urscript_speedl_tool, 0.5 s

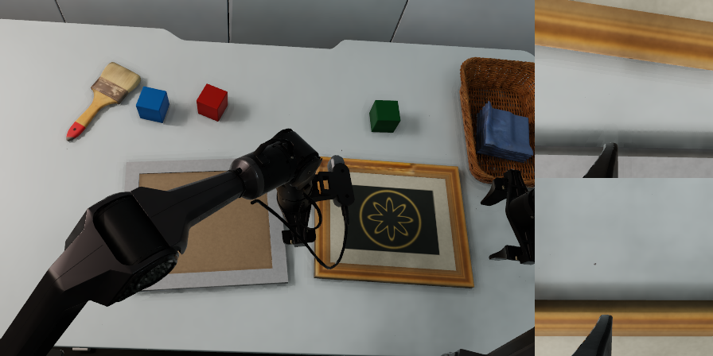R 465 787 269, -16 99 0, -5 -1 -100, 99. L 98 794 295, 11 99 -1, 9 -2 -100, 99. Camera 852, 5 91 42, 100 -6 0

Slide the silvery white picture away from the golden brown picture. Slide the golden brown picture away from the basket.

speedl(in_tool([0.000, 0.000, 0.000, 0.00, 0.00, 0.00]), a=5) # right
rq_move(1) # right
speedl(in_tool([0.001, 0.007, 0.003, -0.01, -0.02, 0.02]), a=5) # left
rq_move(0) # left
